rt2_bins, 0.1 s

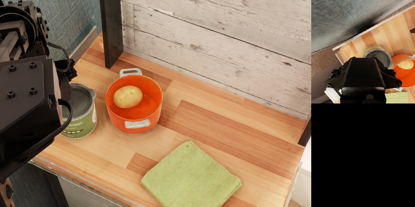R 244 197 74, 2 2 -100, 89 -45 1, 30. Camera -21 -115 595, 52 28 -81, 47 -88 0

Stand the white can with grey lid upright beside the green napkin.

0 129 129 126 128 128 128 100
